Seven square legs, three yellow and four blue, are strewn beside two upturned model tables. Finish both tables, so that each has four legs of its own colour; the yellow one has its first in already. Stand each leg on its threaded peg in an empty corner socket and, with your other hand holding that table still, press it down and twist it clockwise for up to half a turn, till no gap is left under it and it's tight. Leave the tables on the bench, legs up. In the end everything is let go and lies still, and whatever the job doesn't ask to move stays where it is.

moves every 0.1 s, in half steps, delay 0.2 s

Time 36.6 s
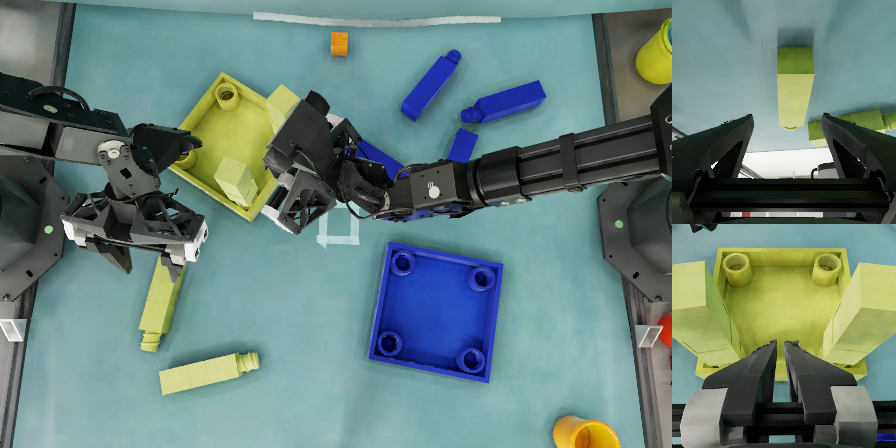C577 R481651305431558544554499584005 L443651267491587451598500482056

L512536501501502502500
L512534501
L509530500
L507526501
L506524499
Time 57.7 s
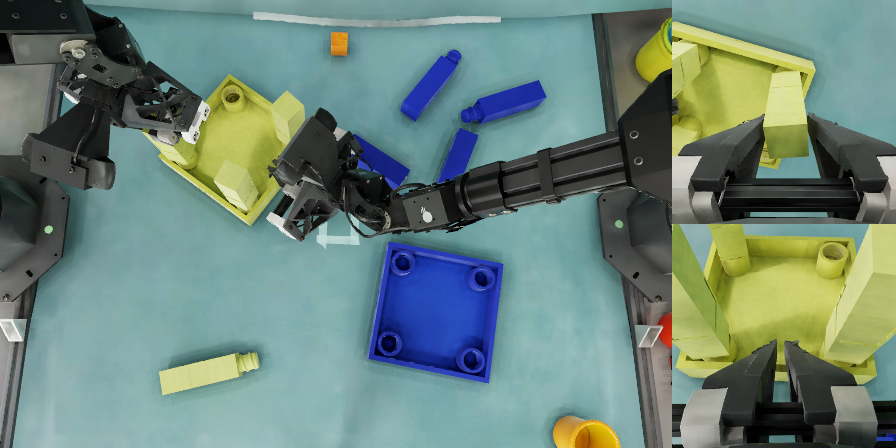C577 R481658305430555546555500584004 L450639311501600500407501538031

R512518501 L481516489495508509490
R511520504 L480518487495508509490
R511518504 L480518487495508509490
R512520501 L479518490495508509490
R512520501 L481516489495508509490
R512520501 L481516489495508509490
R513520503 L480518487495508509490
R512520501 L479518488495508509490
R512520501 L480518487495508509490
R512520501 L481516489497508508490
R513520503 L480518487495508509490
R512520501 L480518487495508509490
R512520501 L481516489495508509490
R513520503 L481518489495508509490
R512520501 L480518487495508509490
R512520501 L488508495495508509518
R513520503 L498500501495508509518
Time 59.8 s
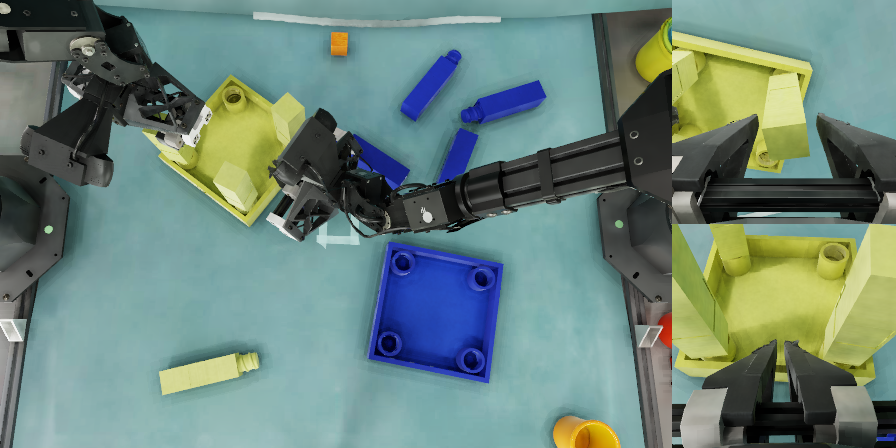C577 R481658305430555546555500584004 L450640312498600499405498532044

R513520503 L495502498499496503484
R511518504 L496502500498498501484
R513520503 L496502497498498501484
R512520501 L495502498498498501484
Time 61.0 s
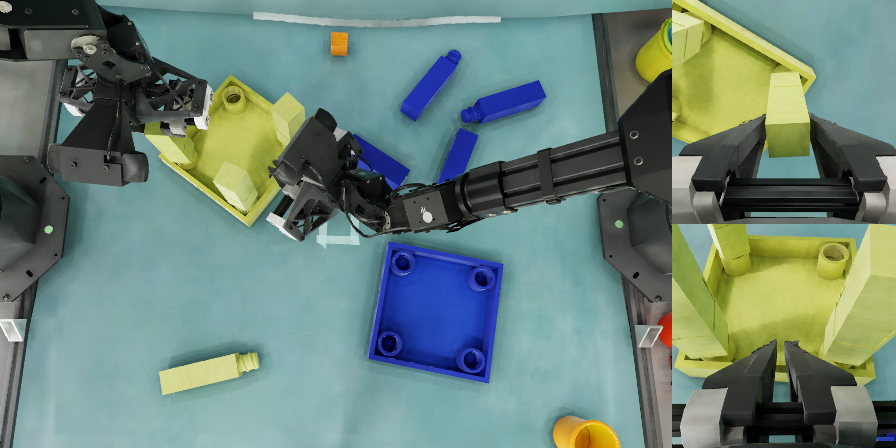C577 R481658305430555546555500584004 L450640312498600499400498509031

R512520501 L486520494
R513520503 L486518494498500505490
R513520503 L488516493496500506490
R513520503 L488516493496518506490
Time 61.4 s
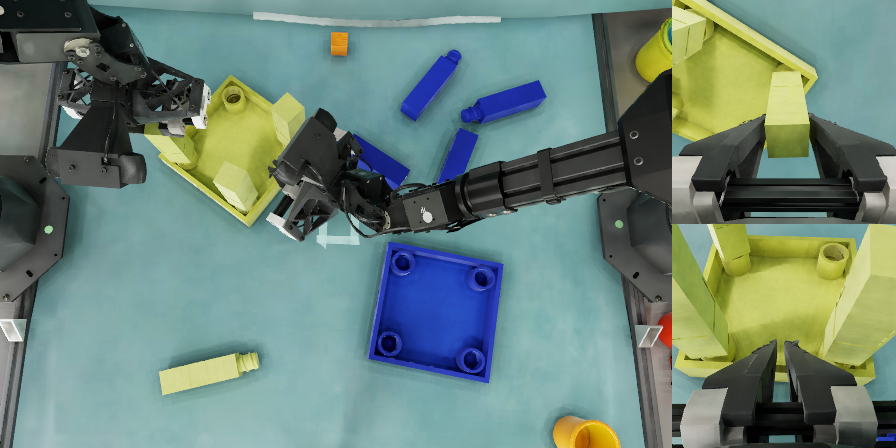C577 R481658305430555546555500584004 L450640312500600500400500509030

R513520503 L486518494496536506490
R512520501 L486518494496546506490
R513520503 L488516493496550504490
R513520503 L486516494496550506490
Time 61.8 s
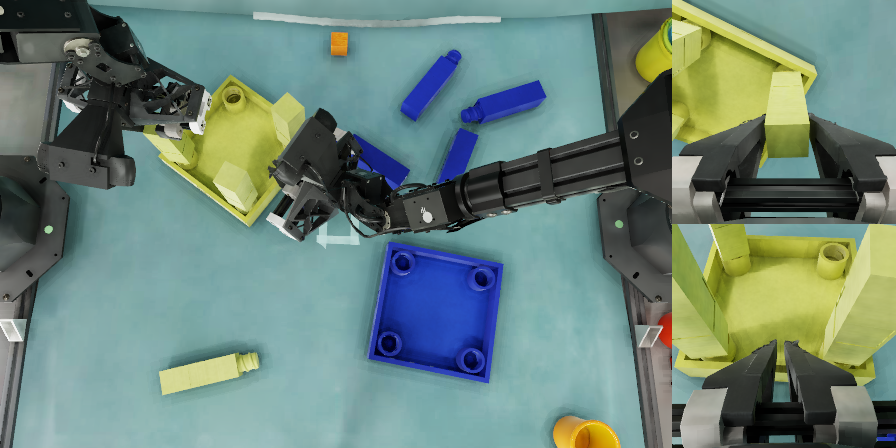C577 R481658305430555546555500584004 L450640312500600500403500526030

R513520503 L486518494496554506490
R512520501 L486516494498538505490
R511518504 L486516494499522507490
R510520502 L486516494499512507490
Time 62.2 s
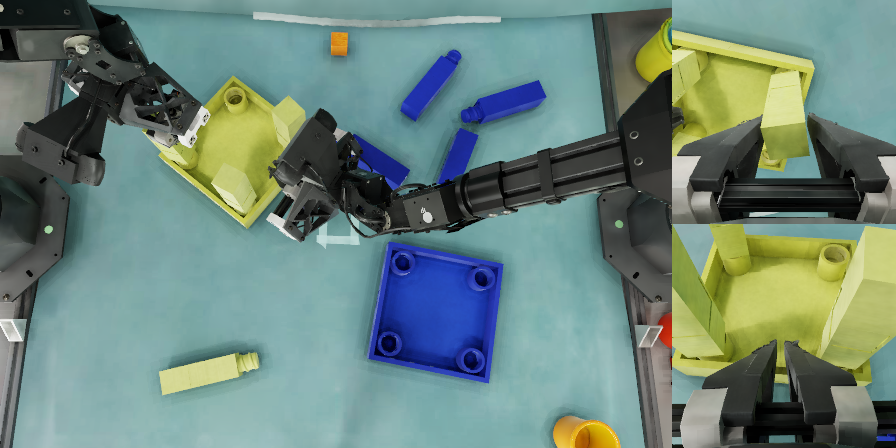C577 R481658304430555545555500584004 L450640312501600499412501547032

R510518502 L486516494499512507490
R510518502 L486516494499512507490
R511518504 L486516494499512507490
R510518502 L486516494499512507490
R511518504 L486516494499512507490
R511518504 L486516494499512507490
R510518502 L485516492499512507490
R510518502 L485516492499512507490
R510518502 L486516494499512507490
R511518504 L486516494499510507490
R510518502 L486516494499510507490
R510518502 L492508497499510507525
R510518502 L498500501499512507525
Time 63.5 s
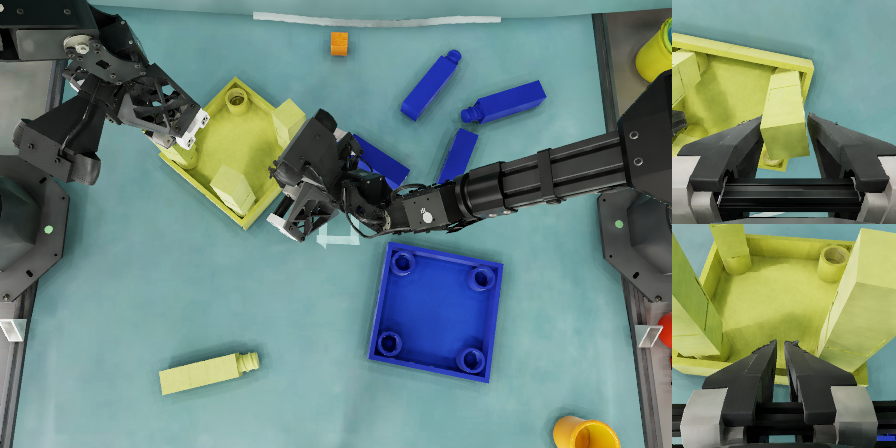C577 R481658304430555545555500584004 L450640312501600499412501548032

R511518504 L498484501499508507517
R510518502 L504466503
R511518504 L504442503
R511520504 L505424502
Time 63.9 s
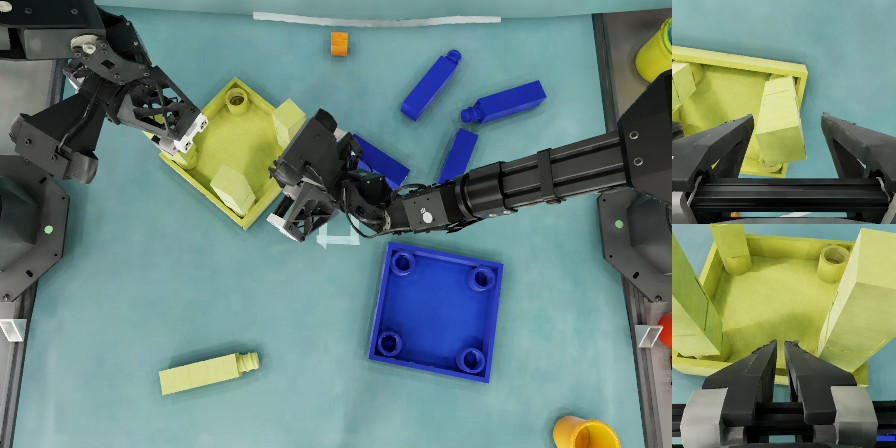C577 R481658304430555545555500584004 L449639311495600497414497552056

R511518504 L503434474507510492500
R511518504 L500452446512518488500
R511518504 L499466425513524485500
R511518504 L496484446509518491500
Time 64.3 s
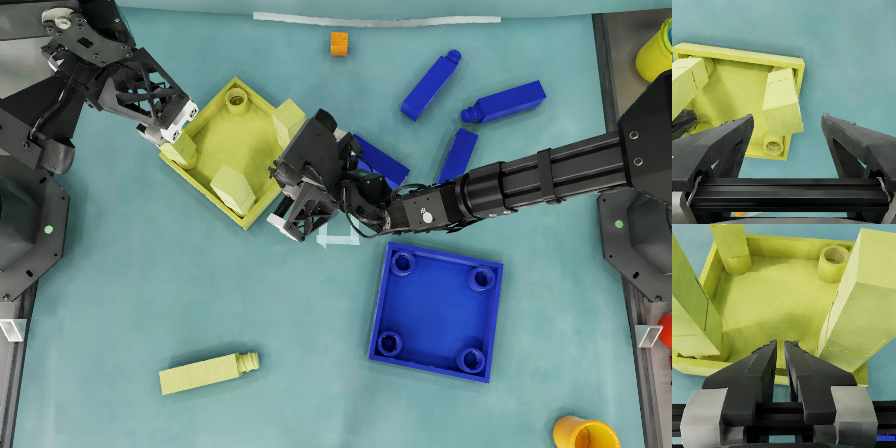C577 R481658304430555545555500584004 L449628306500600501418499557056

R511518504 L497500448507518492500
R510518502 L499512438509518491500
R511518504 L500514422512522488500
R510518502 L499512443508518489500
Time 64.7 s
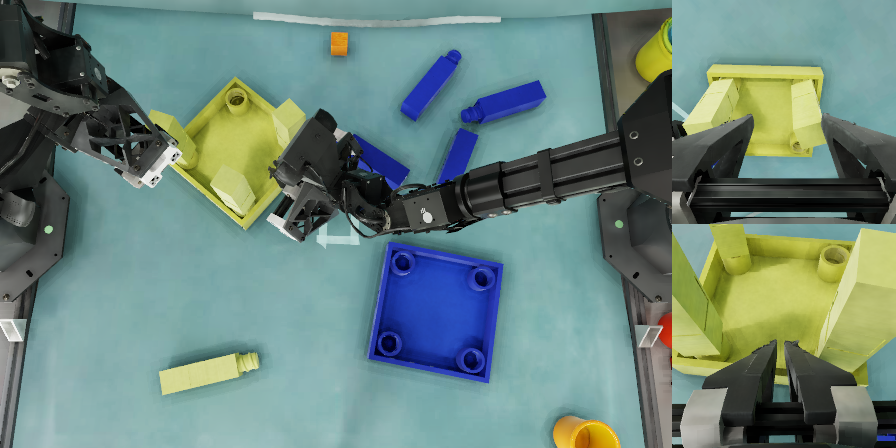C577 R481658304430555545555500584004 L449627294506600505424501565056

R511518504 L500518446508518489500
R510518502 L502526441508518489500
R511518504 L506528426510524488500
R511518504 L503520447507518492500
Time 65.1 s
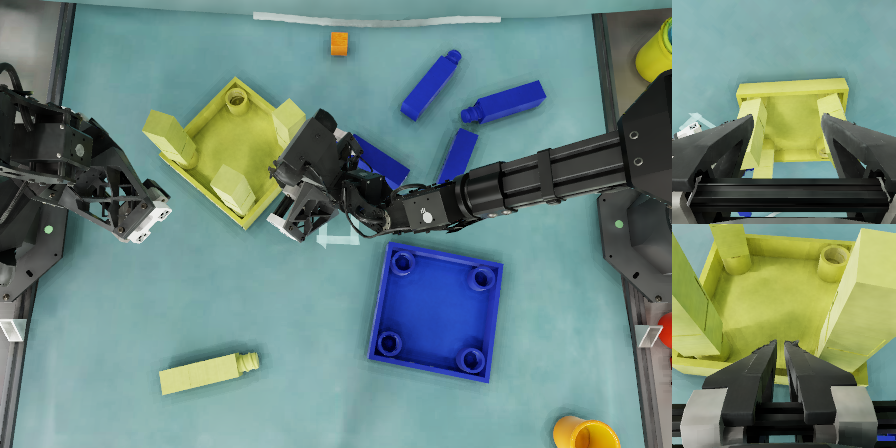C577 R481658304430555545555500584004 L449630285512599509430502572056

R511518504 L502522450506518490500
R510520502 L501530444508516489500
R511518504 L503536425509522487500
R511518504 L502526445507520492500
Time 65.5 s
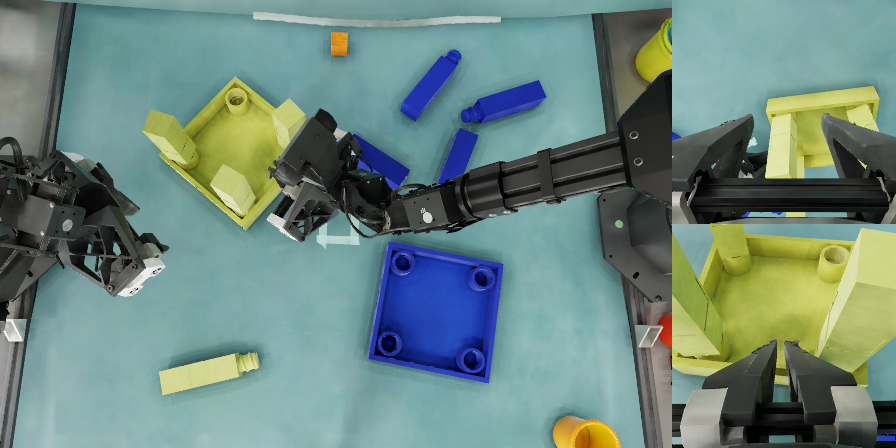C577 R481658304430555545555500584004 L450634272521597511439504579056

R511518504 L501526448509520491500
R510520502 L503528443510518488500
R511518504 L503534425509524487500
R510518502 L502524445507520492500
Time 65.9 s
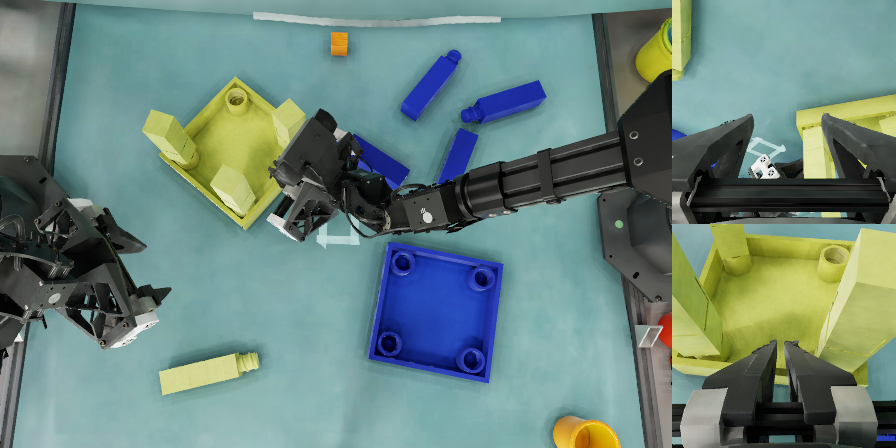C577 R481658304430555545555500584004 L450637263527596513447504585056

R511518504 L501526448507518492500
R511518504 L503528443508518489500
R511518504 L503532425509524487500
R511518504 L504522445508520489500
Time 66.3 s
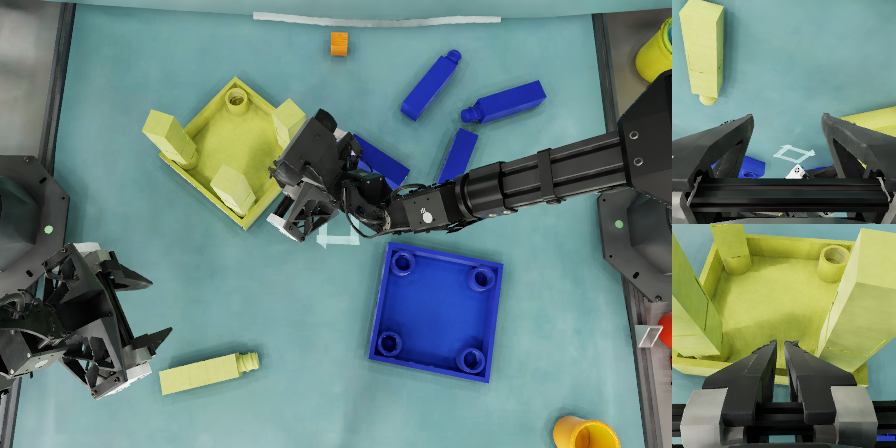C577 R481658304430555545555500584004 L450642252533593514456503590056

R511518504 L507516447505520488500
R511518504 L510516448504516489500
R511518504 L508514445504516489500
R510518502 L505512451504516489500
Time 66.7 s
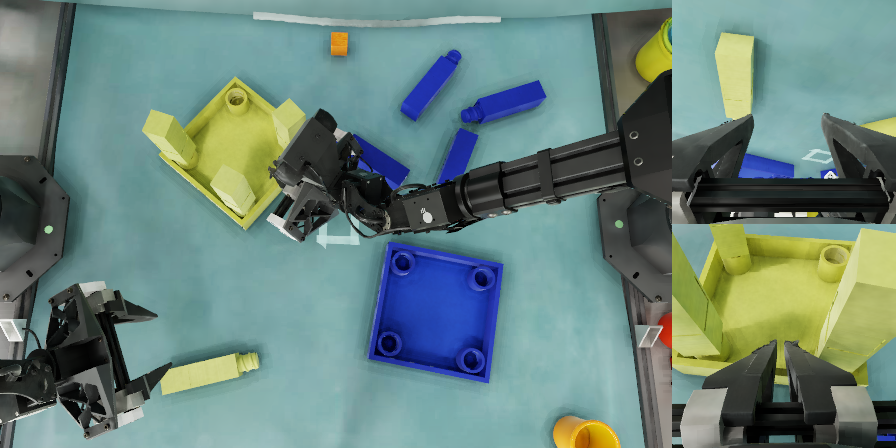C577 R481658304430555545555500584004 L450647242540591514466500594056

R510518502 L506506466501512493500
R511518504 L506504471502510495500
R511518504 L505504473502508495500
R510518502 L502506472502508495500
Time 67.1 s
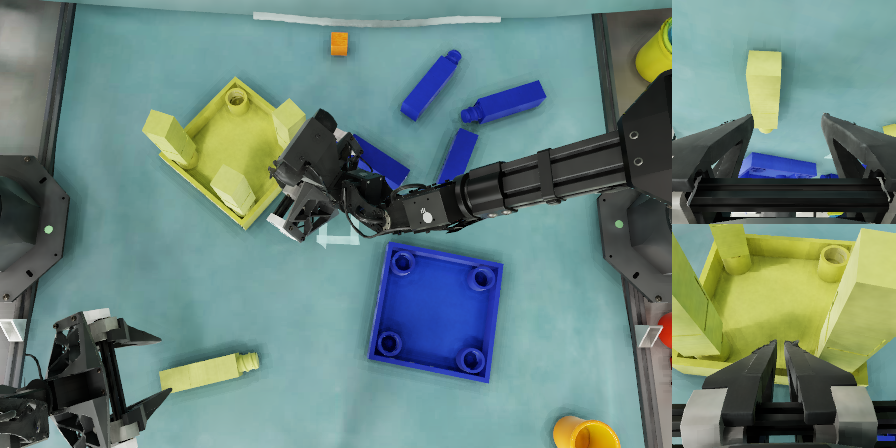C577 R481658304430555545555500584004 L450649237544589513471499596056

R511518504 L505504473499508494500
R510518502 L506502475499508494500
R510520502 L505502478500508496500
R511518504 L504502476500508496500
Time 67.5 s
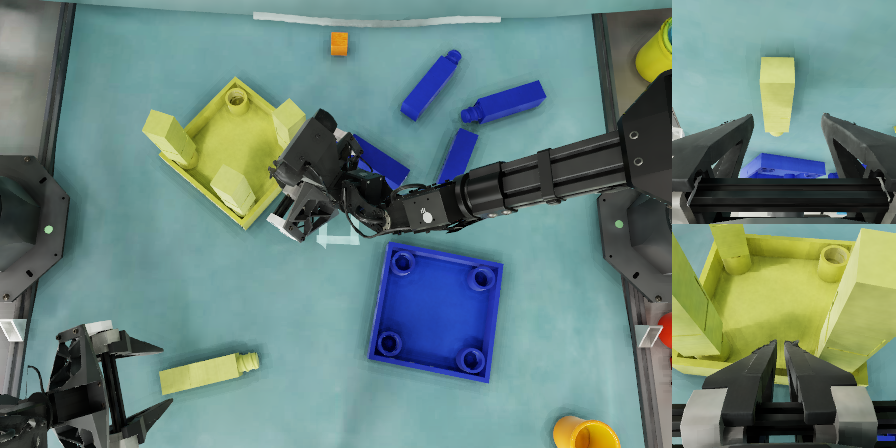C577 R481658304430555545555500584004 L450651234546588513474499597056

R510518502 L505500482500506496500
R510518502 L504496485
R511518504 L503496492
R510518502 L503496492
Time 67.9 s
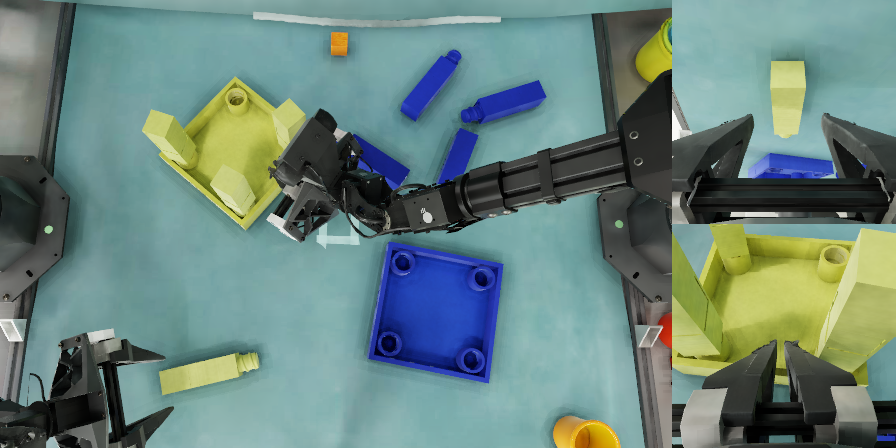C577 R481658304430555545555500584004 L451651232547587513476499597056

R511518504 L503496492
R510518502 L503496492
R510520502 L502498495
R510518502 L502498495
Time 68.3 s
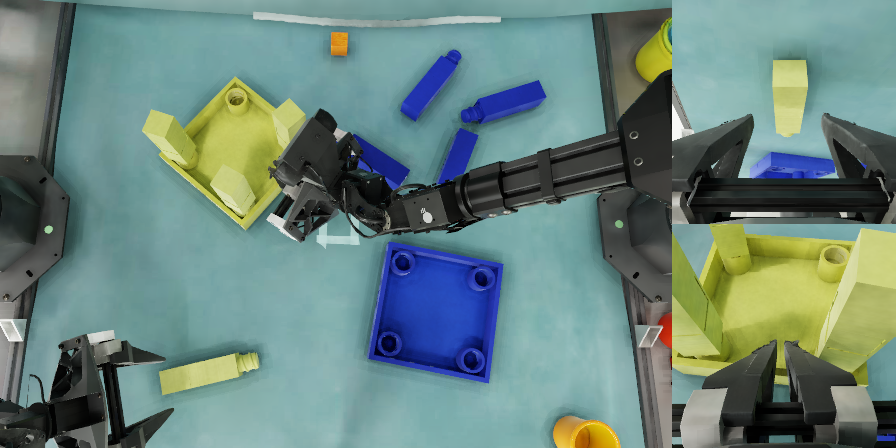C577 R481658304430555545555500584004 L451651232548587512477499597056

R510518502
R511518504
R510518502
R510520502
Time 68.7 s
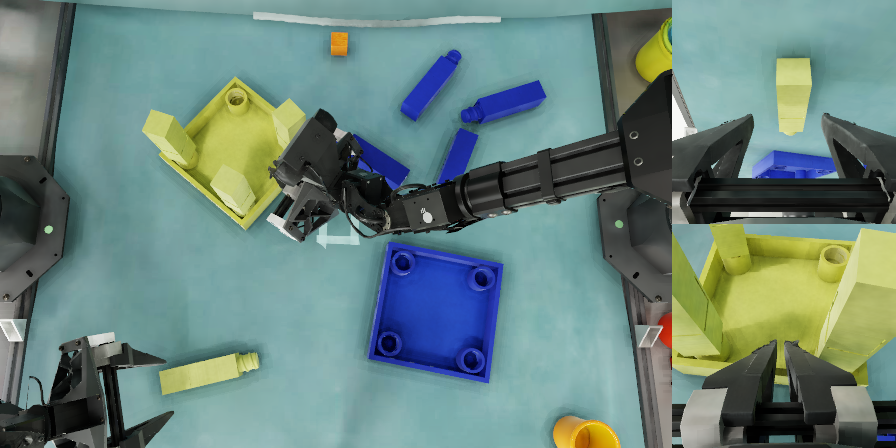C577 R481658304430555545555500584004 L451651231548587511478500597056

R510520502
R510518502
R510518502
R510518502
R510518502 L507518510
R511518504 L512532516
R511518504 L512532521501498502500
R511518504 L508534521
R511518504 L503532514
R510518502 L497532513
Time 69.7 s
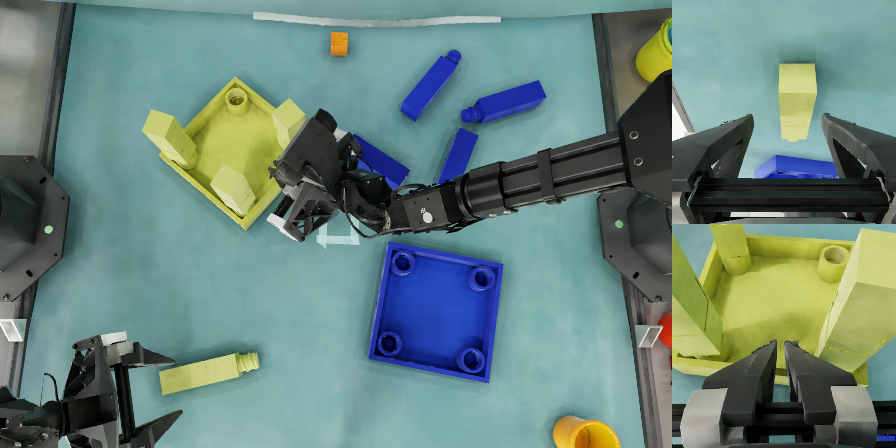C577 R481658304430555545555500584004 L453656231548587510478501597056

R511518504 L497528513
R510518502 L497518513
R511518504 L497518513
R510518502 L498518514
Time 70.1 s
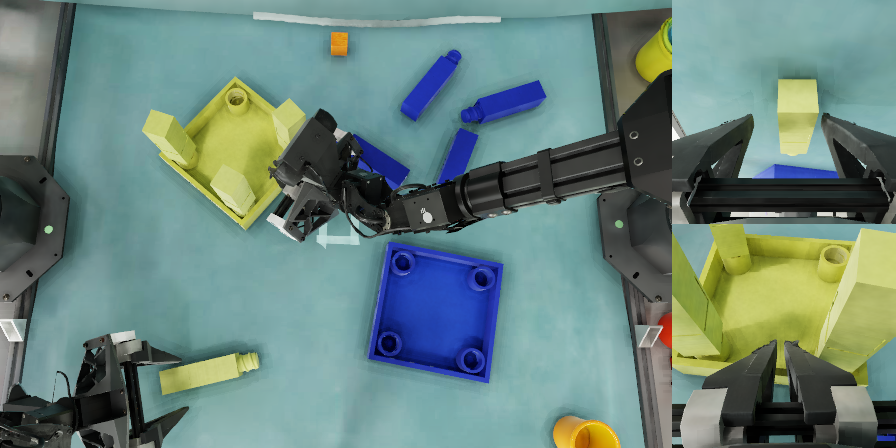C577 R481658304430555545555500584004 L453659231548587510478501597056

R510518502 L496522515
R510518502 L496522515
R510516502 L496516515
R510518502 L498508514
